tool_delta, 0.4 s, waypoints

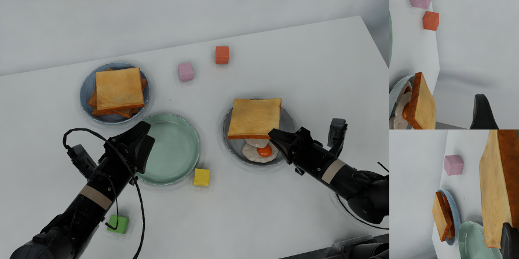R 180 608 227, -62 39 68, 25 92 -30, 7. L -96 525 198, 49 16 86, -5 -98 20, 42. Camera 697, 0 93 37, 100 0 0

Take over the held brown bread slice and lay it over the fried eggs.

R500501500500500500541 L500500500500500500501
